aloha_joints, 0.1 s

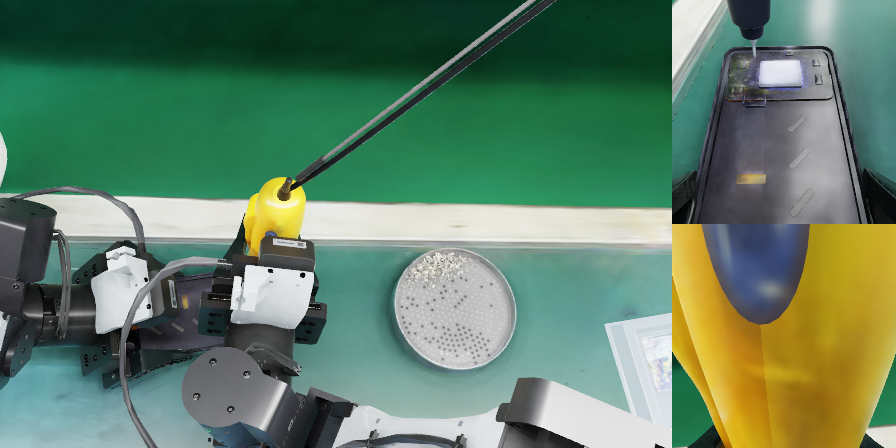R joints 65 86 19 50 70 17, 259 -44 152, 99 -9 -11, -9 -100 -2, 39. L joints -14 100 19 24 53 50, 222 39 13, 14 -85 -50, -99 -16 0, 80. Camera -6 12 865, 35 -15 -92, -4 -99 15
[-0.236, 1.741, 0.333, 0.427, 0.923, 0.866, 0.81, 1.140, 1.497, 0.326, 0.866, 1.217, 0.304, 0.40]

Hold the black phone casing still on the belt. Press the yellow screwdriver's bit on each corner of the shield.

[-0.236, 1.741, 0.333, 0.427, 0.923, 0.866, 0.39, 1.142, 1.529, 0.320, 0.856, 1.219, 0.305, 0.00]
